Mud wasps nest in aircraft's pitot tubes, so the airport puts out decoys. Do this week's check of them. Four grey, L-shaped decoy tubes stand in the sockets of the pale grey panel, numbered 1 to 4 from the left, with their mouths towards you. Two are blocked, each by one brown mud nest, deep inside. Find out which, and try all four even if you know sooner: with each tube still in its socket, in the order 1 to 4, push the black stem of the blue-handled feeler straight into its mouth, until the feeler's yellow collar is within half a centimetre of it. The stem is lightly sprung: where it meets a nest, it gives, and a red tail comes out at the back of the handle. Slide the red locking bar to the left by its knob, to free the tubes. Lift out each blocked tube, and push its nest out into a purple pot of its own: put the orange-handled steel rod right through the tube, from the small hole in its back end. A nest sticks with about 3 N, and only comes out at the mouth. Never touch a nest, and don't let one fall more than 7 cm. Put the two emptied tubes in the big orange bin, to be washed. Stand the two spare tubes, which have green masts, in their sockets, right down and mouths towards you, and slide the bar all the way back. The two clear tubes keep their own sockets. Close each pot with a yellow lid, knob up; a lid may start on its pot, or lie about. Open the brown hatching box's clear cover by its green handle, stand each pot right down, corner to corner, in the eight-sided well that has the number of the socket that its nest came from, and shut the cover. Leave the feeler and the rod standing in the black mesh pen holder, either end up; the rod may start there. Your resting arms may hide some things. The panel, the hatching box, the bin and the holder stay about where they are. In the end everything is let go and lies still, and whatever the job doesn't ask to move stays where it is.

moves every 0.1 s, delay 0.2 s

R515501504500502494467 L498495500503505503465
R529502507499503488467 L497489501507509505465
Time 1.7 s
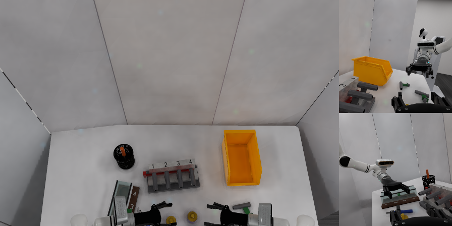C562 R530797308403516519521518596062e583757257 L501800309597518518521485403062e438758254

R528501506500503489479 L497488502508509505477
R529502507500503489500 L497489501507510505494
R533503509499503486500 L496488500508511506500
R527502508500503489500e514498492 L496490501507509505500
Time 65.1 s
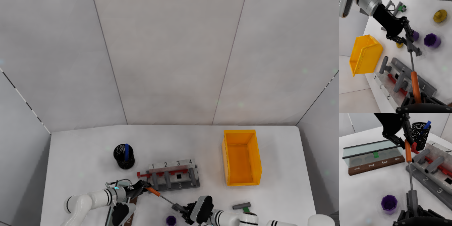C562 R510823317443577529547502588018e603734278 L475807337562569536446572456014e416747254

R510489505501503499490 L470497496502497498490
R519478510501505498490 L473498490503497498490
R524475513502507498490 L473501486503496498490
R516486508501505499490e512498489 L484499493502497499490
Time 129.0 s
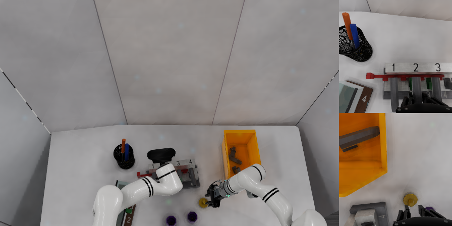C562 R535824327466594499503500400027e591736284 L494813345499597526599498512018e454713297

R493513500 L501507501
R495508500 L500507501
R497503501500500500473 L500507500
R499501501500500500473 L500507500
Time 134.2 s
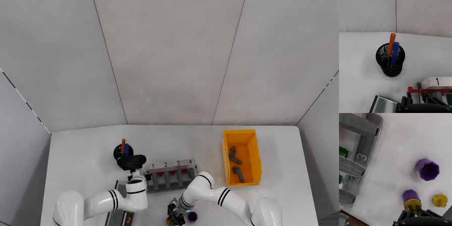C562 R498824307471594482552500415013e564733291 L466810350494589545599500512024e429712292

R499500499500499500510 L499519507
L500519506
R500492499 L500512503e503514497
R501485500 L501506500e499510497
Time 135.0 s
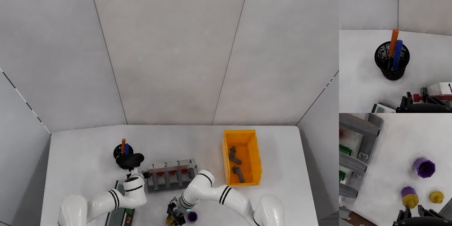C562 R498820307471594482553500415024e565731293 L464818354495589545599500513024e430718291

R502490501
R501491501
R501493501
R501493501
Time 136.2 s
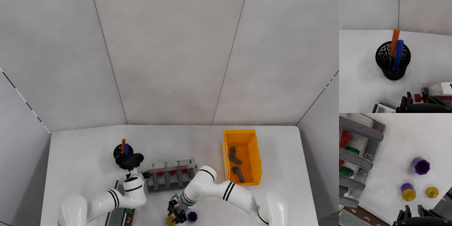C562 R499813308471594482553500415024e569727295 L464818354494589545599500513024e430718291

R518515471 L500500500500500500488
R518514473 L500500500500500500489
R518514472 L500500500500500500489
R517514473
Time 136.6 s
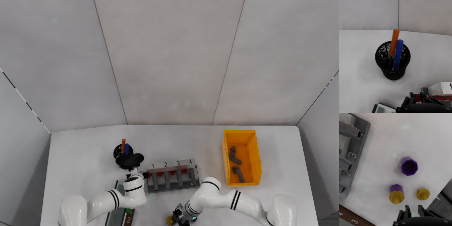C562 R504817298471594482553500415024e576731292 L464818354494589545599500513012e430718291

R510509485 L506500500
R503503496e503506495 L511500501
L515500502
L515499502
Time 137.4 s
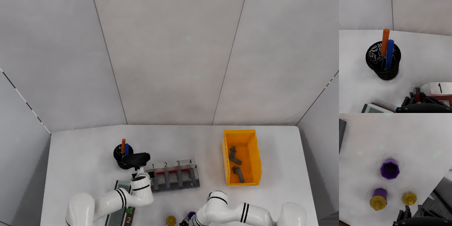C562 R509821290471594482553500415024e583736288 L470818355494589545599500513012e435719292

L502499500500501500514
L502499500500501500512
L502499500500500500509
hold
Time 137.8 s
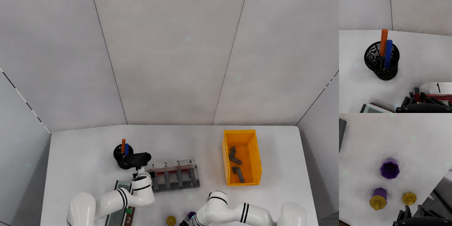C562 R509821290471594482553500415024e583736288 L470818355494589545599500512017e435719292

hold
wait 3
L499494496
L498488493
L497485494
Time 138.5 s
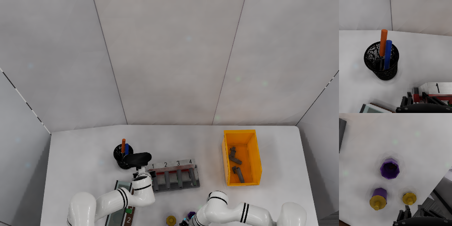C562 R509821289471594482553500415024e583736288 L471818354494589544599500513022e435719292

L495486496
L497488497
L497491498
L498493498
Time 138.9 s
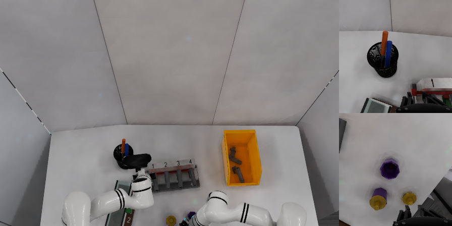C562 R509821289471594482553500415024e583736288 L471813351495589544599500512022e433716292

L498493498
L498494498
L498494498
L499494498
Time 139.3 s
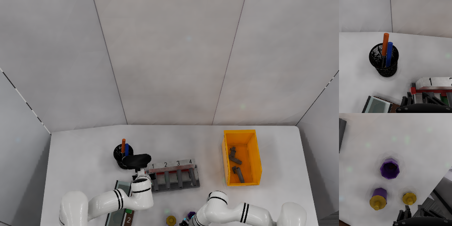C562 R509821289471594482553500415024e583736288 L471810350495589545599500512022e432714293

L498496500
L498498501
L498499501
L498499501
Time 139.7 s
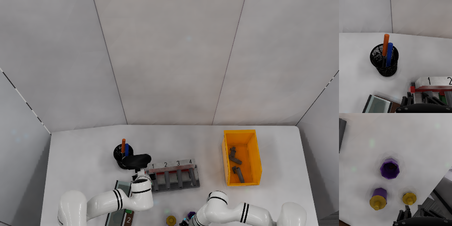C562 R509821289471594482553500415024e583736288 L471808349495589545599500512022e431713293

L498499500
L498499501
L499500501
hold
hold
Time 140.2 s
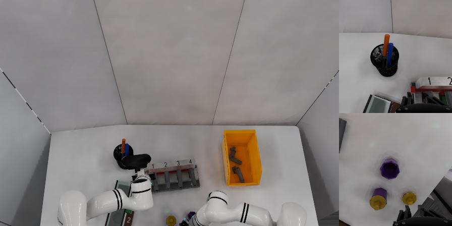C562 R509821289471594482553500415024e582736288 L471808349494589545599500512022e431712293

hold
R498511498 L498501495497507503510
R495522496 L496502490494514506510
R494524494 L495502489493515507506
R493520495 L496502489493515507500
R495514497 L496502489493516507500
R497508498 L496502489493516507500
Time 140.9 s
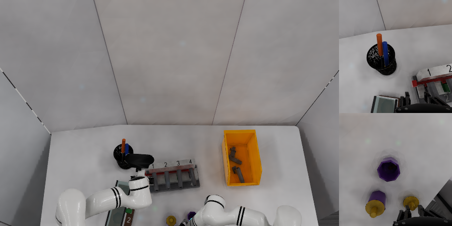C562 R507829288471594482553500415024e580739286 L469809345494592538599509492031e431710293

R499504499500500500475 L495501489493515507500
R500502500500500500475 L495501489493515508500
R500501501500500500487 L494502489492515508500
R500501501500501500488 L496503488492515507500e505504501
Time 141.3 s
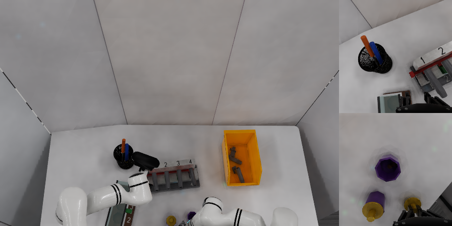C562 R506831287471594482553500415013e578740285 L468810341492595530592518467031e432707294

R500501501500501499488 L497503487493515507500e505505501
L496504486492515508500
R501490501 L495503487492515508500
R502479501 L497503488493515507500
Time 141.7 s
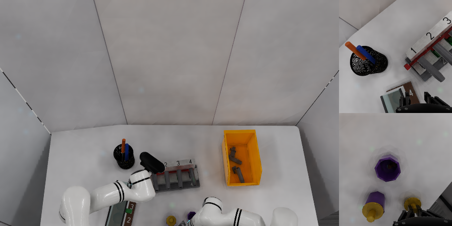C562 R505832287471594482553500415013e578740285 L466811336487597522579523444031e434707295

R505473510 L497503488493514507500
R510472518 L497502489494513506500
R510477519500501500490 L498502492495510505500e504507500
R512484522 L497502491495510505500e505509500
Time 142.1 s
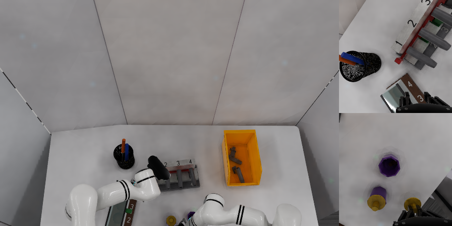C562 R507823289471594482553500415013e580737287 L464811332481597516562524426031e438707296

R516488528500502500490 L497503490494511505500
R516490528501503499490 L497503491495510505500
R515500527 L497502491495510505500
R514508527 L497502491495511506500
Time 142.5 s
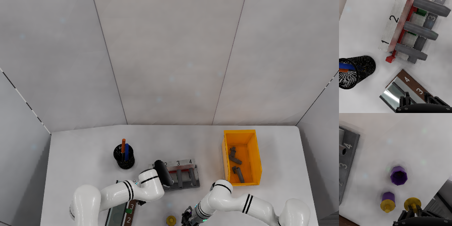C562 R512817299470594482551500414013e583732290 L463812329476596512548522415031e440709296

R513509526500503500490 L497502492496510505500
R505504514 L500501495497506503500
R501500504 L498501492496509504500e505508499
L497502490494514507500e507510499
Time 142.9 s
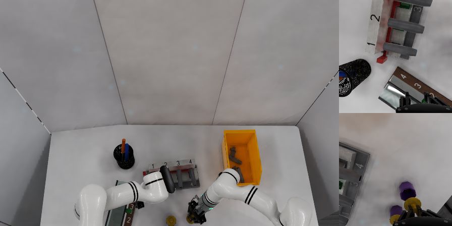C562 R518819308470594483550500413013e584731291 L461813326471595510534520408031e443709297

L495504486492516508500
L496504487492516508500
L496503489493514507500
L498502490494512506500
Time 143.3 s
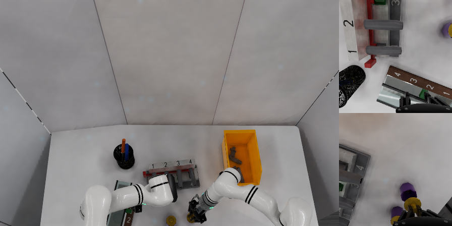C562 R518819309470594483550500413013e584730291 L460813322464593508512514402031e446712297

L498501492495510505500
L499501495497505502500e500509498
L498501495498505502500e499511497
L496502493497507504500
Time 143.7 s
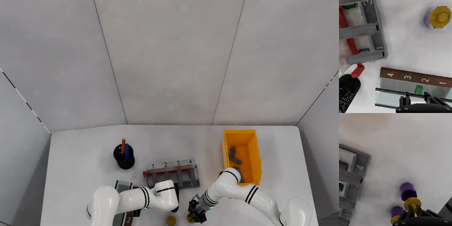C562 R518819309470594483549500413013e584730291 L459814319458591508495506400031e450713297

L499503491496509504500
L498502494496508504500
L499501496498505503500
hold
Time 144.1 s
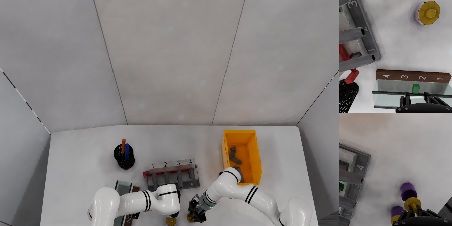C562 R518819309470594483549500413013e584730291 L458814317455589508485501401031e451716296

hold
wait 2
R502504503 L498508500
R503508505500501500490 L497515500
R503510504 L496518499
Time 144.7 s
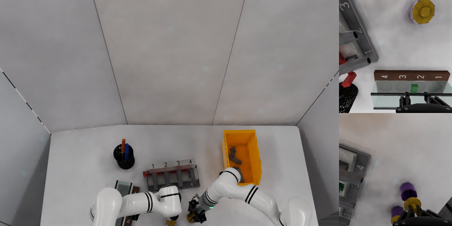C562 R518819309470594483549500413013e584731291 L457815316453588509482500402031e452717296

R502510502499501499490 L497516499
R502510500 L498513499e496516494
R500509499 L499511499e496515494
R501506499 L498507497499499500482
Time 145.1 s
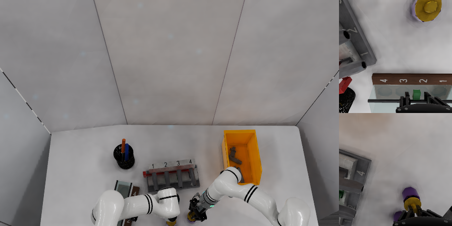C562 R519822311470594483548500412013e582731291 L456821317453588509482501402031e452720295

R502503499 L499502499499500499482
R502502499 L500501500500500499489
R502502499
R502502499
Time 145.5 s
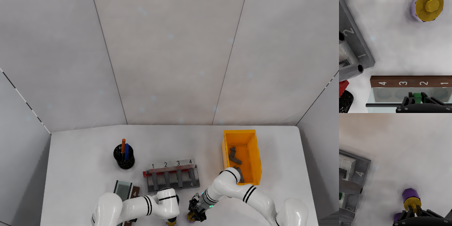C562 R518824311470594483548500412013e581732291 L456823316453588508482500402016e452723293

R501502499
R501501499500500500514
R500500499500500500513
R500500500500500500510
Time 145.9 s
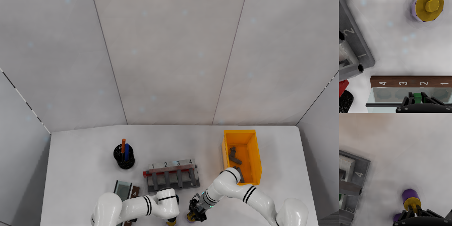C562 R519824311470594483548499412013e582732290 L456823316454588508482500402016e451723293

hold
hold
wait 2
L497495500498500492500
L494490501497500484500
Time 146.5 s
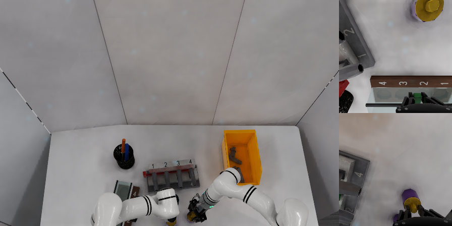C562 R519824311470594483548499412024e582732290 L456823316454588508482500402016e449723293

R500492500 L488487503497498481500
R501484500 L486487504498497481500
R502473501 L484487504498497482500
R504466502 L484488504497498482500
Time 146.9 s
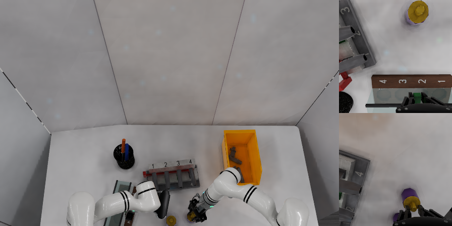C562 R519822311470594483548499412024e582731291 L455819316475597504480499402016e433718292

R503477503 L488493503499498489500
R502493502 L486493503499497489500
L486491501497499484500
L478490503497496482500
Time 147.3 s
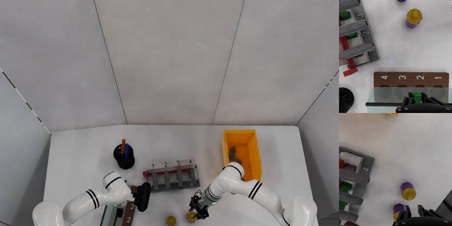C562 R520813311470594483548500412024e585727293 L451815317497600501480500402016e416713284

L475491503497497482500
L470494504497497487500
L468496504497497491500
L470501503498498495500
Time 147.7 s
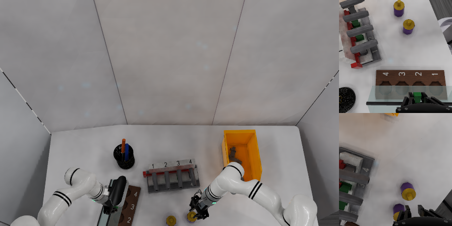C562 R520813311470594483548500412024e585727293 L443812319522598496480501402016e407713276

L472505503499498497500
L477508502
L481509501
L487508500
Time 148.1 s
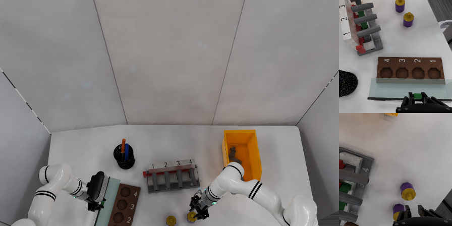C562 R520813311470594483548499412024e585727293 L430812321528596496481501402016e407715275

L489509500
L495505500
hold
L502500499499500499516
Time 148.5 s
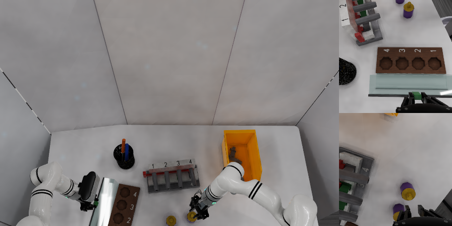C562 R520813311470594483548499412024e585727293 L423816322528596496482501402016e410717277

L502500499499499499516
L503500500500499500511
hold
L497500500
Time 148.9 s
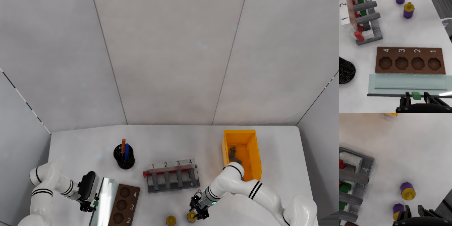C562 R520813311470594483548499412024e585727293 L424816322529596495483500402030e411718278

L498500500
hold
hold
hold
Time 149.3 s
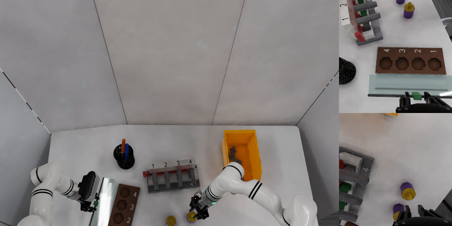C562 R520813311470594483548499412024e585727293 L424816322528596495483500401031e410718278

L500493500
L500485500
L497483500
L496486500
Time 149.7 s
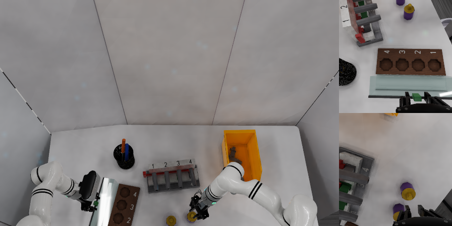C562 R520813311470594483548499412024e585727293 L424814322528596495482500402031e409717277

L497489500
L499491500
L499492500
L499492500
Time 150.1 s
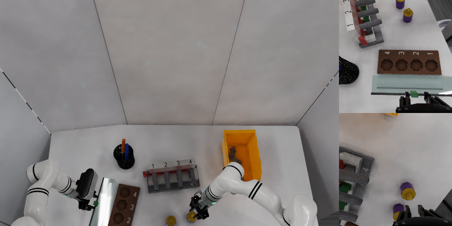C562 R520813311470594483548499412024e585727293 L423809322528596495483500402031e407714276

L499493501
L499493501e500501500
L499493501
L499498498
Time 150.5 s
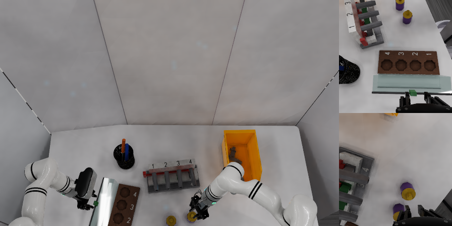C562 R520813311470594483548499412024e585727293 L423806322528596495483500402031e407712276

hold
hold
hold
R513498501 L514503497500503500523
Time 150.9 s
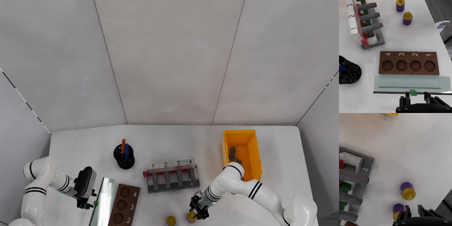C562 R520813311470594483548499412024e586727292 L423805322528596495482500402031e406712276

R526496502 L529505495500507501523
R533497503 L534506494501508501515
R532496503 L533507494501508501500
R532496503 L533508493501508502500
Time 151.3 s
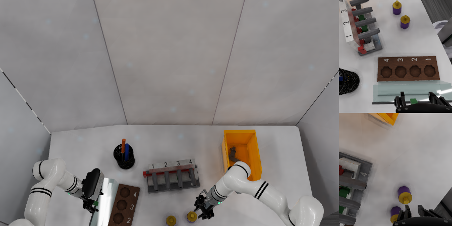C562 R526811311470594483548500412024e590726291 L431806321527596494477500403053e406713275

R532496503 L535507495501508502500
R532496502 L536506496501509501500
R532496503 L536506496501509501500
R532496503 L536506495501508501500
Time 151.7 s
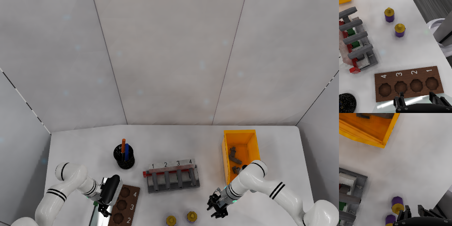C562 R538810312470594483548500412024e599724288 L444809318524597492467500406054e408714276

R531496503e516500489 L537506495501508501500e514511509
R533497503e515500488 L537506495501509501500e517512510
R533498501 L537506494501509501500
R520498501 L536506494501508501500
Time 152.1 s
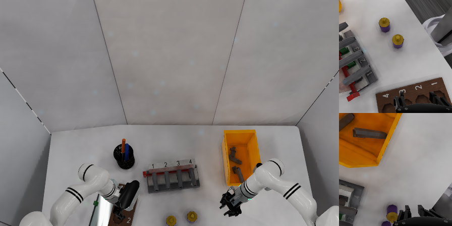C562 R550808313470594483549500413024e605723284 L458811316521597491457501410054e413717280

R507499501 L537506494501508501500
L538506494501509501500
L538505494501509501500
L538505495501508501500
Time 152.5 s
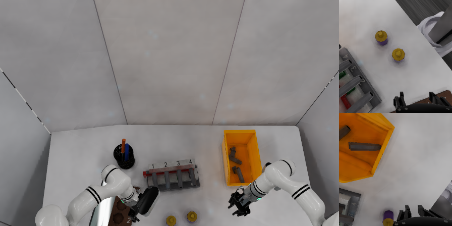C562 R556807313470594483548499412024e608722282 L472814313518598489447500415054e421720285

L534506495501508501500
L522504497500505500500
L518503497500504500500
L518503498500504501500
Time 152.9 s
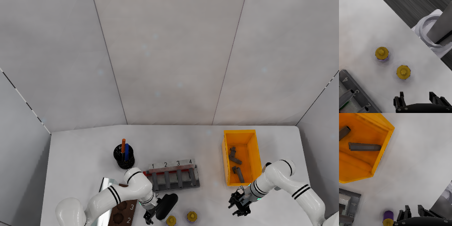C562 R557807313470594483548499412024e608722282 L485816311515598489438500421054e431722290

L518503497500504500500
L514502497500503500500
L510502498501502501500
L509502499501502501500
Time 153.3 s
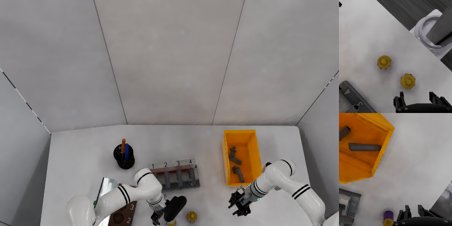C562 R557807313470594483548499412024e608722282 L492817310514598488435500424054e437723291

L508502499
L508501499500502500500
L507501499
L507501499
